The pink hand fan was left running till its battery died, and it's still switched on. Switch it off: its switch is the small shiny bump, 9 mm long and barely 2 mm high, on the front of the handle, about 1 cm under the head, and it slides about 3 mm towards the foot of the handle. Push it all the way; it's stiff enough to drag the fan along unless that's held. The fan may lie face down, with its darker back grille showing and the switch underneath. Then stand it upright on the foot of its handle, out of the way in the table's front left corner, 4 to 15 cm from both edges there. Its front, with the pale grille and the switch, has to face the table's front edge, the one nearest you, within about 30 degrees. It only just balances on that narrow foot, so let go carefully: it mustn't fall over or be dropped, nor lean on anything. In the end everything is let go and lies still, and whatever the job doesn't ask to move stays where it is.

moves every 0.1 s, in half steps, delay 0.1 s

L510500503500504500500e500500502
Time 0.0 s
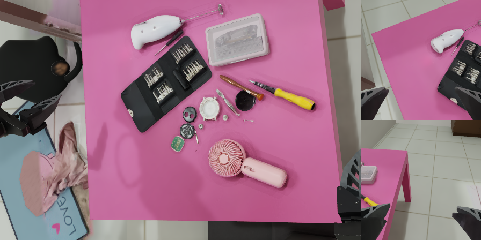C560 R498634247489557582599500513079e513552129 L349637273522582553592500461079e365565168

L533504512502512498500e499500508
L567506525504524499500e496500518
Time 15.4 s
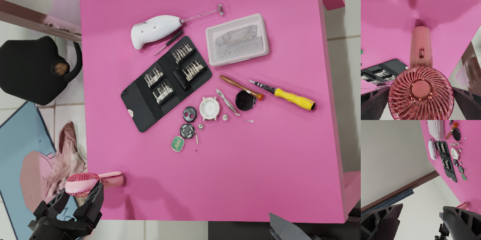C560 R460631222424517563482588455049e522556138 L362652228496571570400502492068e339535155

L500506500
L498508500
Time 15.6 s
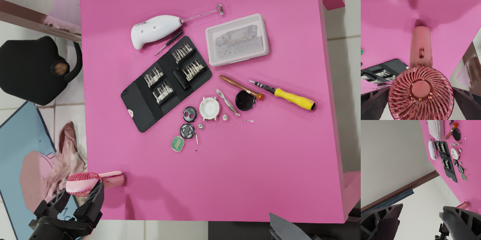C560 R460631222424517563482588455049e522556138 L362652228497571570400503493068e339535155

L500506500
L502506498
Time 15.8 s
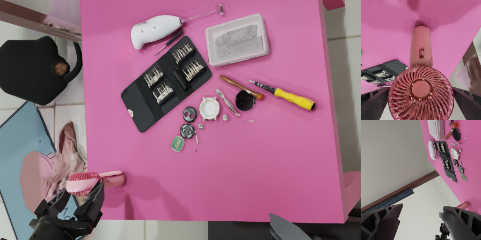C560 R460631222424517563482588455049e522556138 L361653228497571570400503493068e339535155

L502506498
L502508500
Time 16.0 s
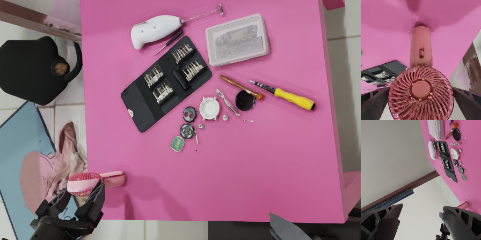C560 R460631222424517563482588455049e522556138 L361653228497571570400503493068e339536155

L502508500
L500500500
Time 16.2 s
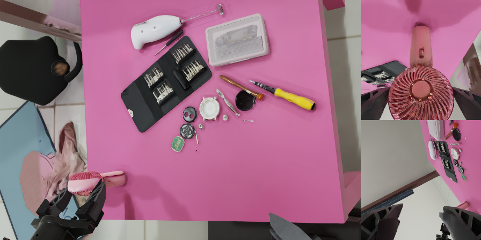C560 R460631222424517563482588455049e522556138 L361653229497571571400503493068e340536155

L500500500
hold
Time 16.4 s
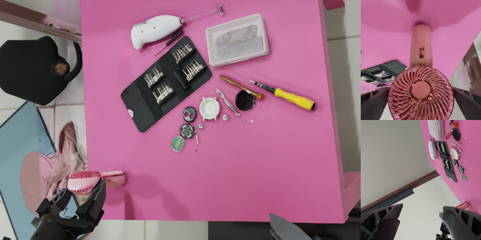C560 R460631222424517563482588455049e522556138 L361653229497571571400503493068e340536155

hold
hold
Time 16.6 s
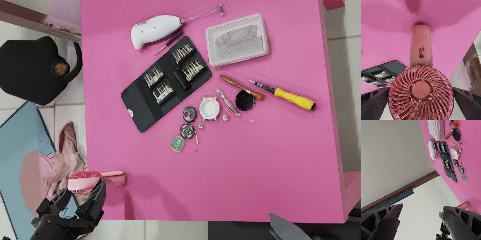C560 R460631222424517563482588455049e522556138 L361653229497571570400503493068e340536155

L500502500500500500514
L500500500500500500511
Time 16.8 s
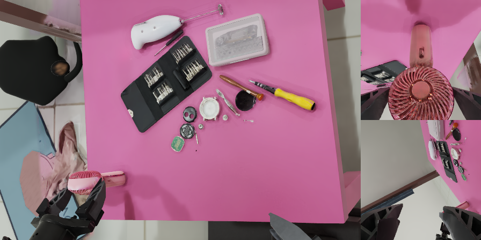C560 R460631222424517563482588455049e522556138 L361653229497571570400503493068e340536155

L500500500502500500509
hold
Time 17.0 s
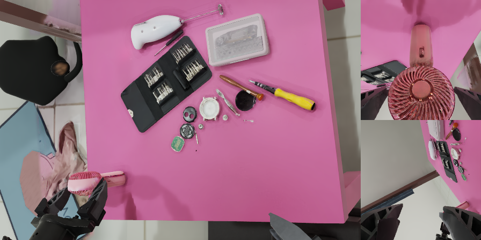C560 R460631222424517563482588455049e522556138 L361653229497571570400503493077e340536155

hold
hold
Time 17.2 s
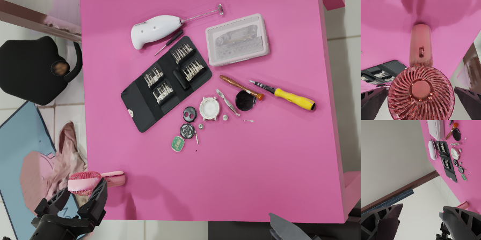C560 R460631222424517563482588455049e522556138 L361653229497571571400503493077e340536155

L501492496
L501484492
L500464482494500499500
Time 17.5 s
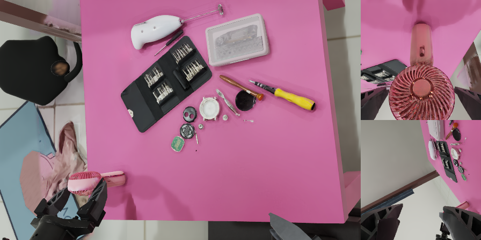C560 R460631222424517563482588455049e522556138 L361653229497571571400503493077e339535155

L501448478488500498500
L503436474484502498500
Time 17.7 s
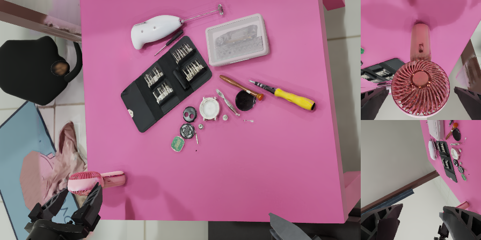C560 R460631222424517563482588455049e522556138 L361649227497573569400503492077e336530156

L506432471484502498500
L507446477488502498500
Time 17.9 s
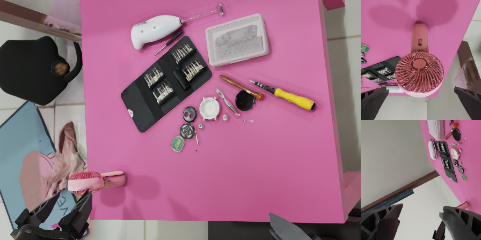C560 R460631222424517563482588455049e522556138 L361642224497576564400503492077e332522161

L508466483490502499500
L505484491
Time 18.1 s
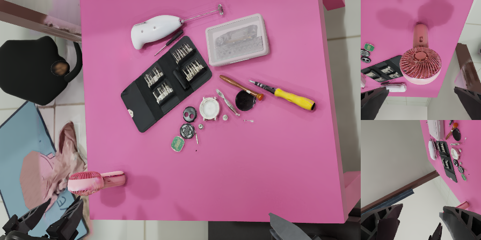C560 R460631222424517563482588455049e522556138 L361637222498579561400503492077e328516167

L504494499
hold
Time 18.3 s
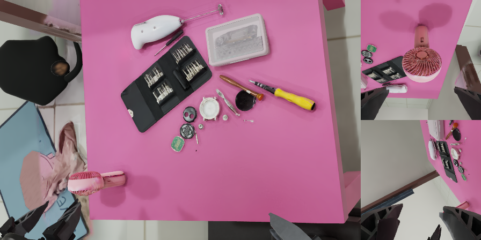C560 R460631222424517563482588455049e522556138 L362636221498580560400503493077e327514169

hold
hold
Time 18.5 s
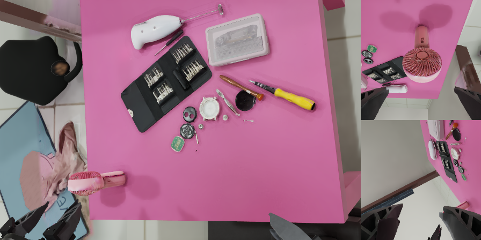C560 R460631222424517563482588455049e522556138 L362636221498580560400503493077e327514169

hold
hold
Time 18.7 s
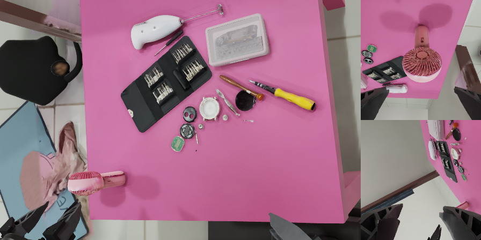C560 R460631222424517563482588455049e522556138 L362636221498580560400503493077e327514169

hold
hold
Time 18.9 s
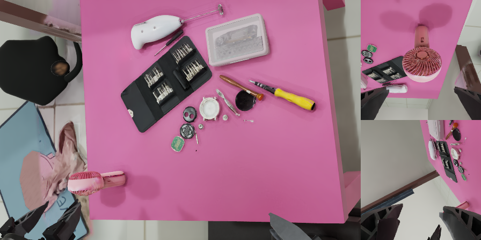C560 R460631222424517563482588455049e522556138 L362636221498580560400503492077e327514169

hold
hold
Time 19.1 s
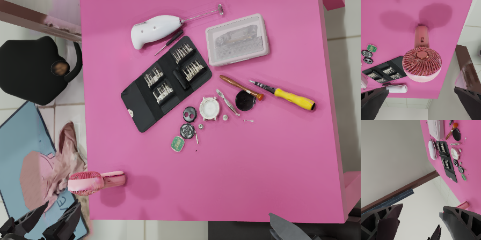C560 R460631222424517563482588455049e522556138 L362636221498580560400503492077e327514169

hold
hold
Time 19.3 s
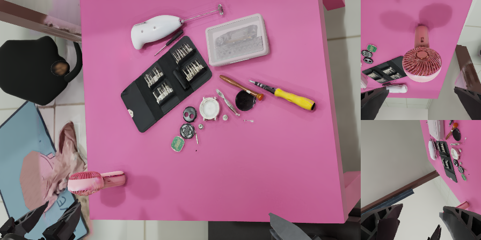C560 R460631222424517563482588455049e522556138 L362636221498580560400503492077e327514169

hold
hold
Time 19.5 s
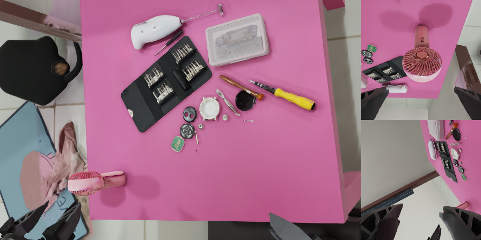C560 R460631222424517563482588455049e522556138 L362636221498580560400503492077e327514169

done
